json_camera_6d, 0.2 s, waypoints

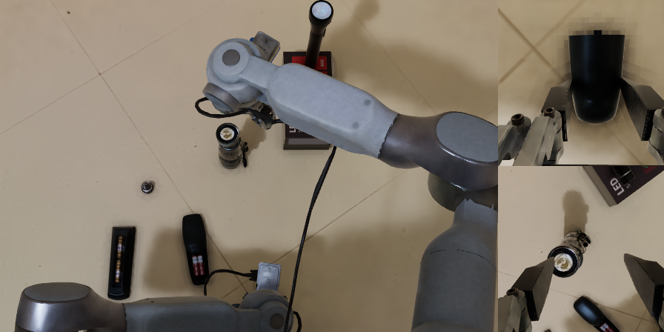R 2 -96 1279, 6 17 98, 84 52 -14, 63. L 35 290 1419, 2 11 99, 100 9 -3, 40. Camera 1460, 0 -27 -96
{"right": {"position": [0.002, -0.096, 1.279], "rotation": [0.537, -0.836, 0.111, 0.841, 0.521, -0.142], "gripper": 0.063}, "left": {"position": [0.035, 0.290, 1.419], "rotation": [0.097, -0.990, 0.104, 0.995, 0.094, -0.030], "gripper": 0.040}}

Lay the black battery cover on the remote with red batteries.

{"right": {"position": [0.002, -0.096, 1.279], "rotation": [0.537, -0.836, 0.110, 0.841, 0.522, -0.140], "gripper": 0.064}, "left": {"position": [0.035, 0.290, 1.419], "rotation": [0.097, -0.990, 0.104, 0.995, 0.095, -0.030], "gripper": 0.000}}
